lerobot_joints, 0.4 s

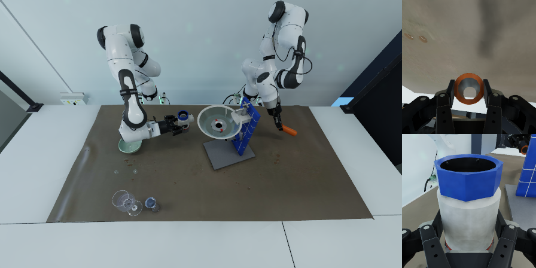R joints -6 18 12 -121 65 89 -141, 422 -109 142, -45 87 -20, 89 46 0, 66. L joints -40 -28 30 -155 65 127 53, 437 479 116, 31 51 -80, -94 28 -19, 44. Camera 1044 -33 878, -59 3 -81, 2 100 2
{"right_j1.pos": -6.4, "right_j2.pos": 17.6, "right_j3.pos": 12.4, "right_j4.pos": -121.5, "right_j5.pos": 65.4, "right_j6.pos": 88.6, "right_j7.pos": -140.7, "right_grip.pos": 76, "left_j1.pos": -40.4, "left_j2.pos": -27.9, "left_j3.pos": 30.5, "left_j4.pos": -154.8, "left_j5.pos": 65.1, "left_j6.pos": 127.4, "left_j7.pos": 52.7, "left_grip.pos": 50}

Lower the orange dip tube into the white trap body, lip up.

{"right_j1.pos": -6.4, "right_j2.pos": 17.6, "right_j3.pos": 12.4, "right_j4.pos": -121.5, "right_j5.pos": 65.4, "right_j6.pos": 88.6, "right_j7.pos": -140.7, "right_grip.pos": 30, "left_j1.pos": -45.1, "left_j2.pos": -35.3, "left_j3.pos": 25.3, "left_j4.pos": -155.2, "left_j5.pos": 50.2, "left_j6.pos": 122.9, "left_j7.pos": 53.0, "left_grip.pos": 4}
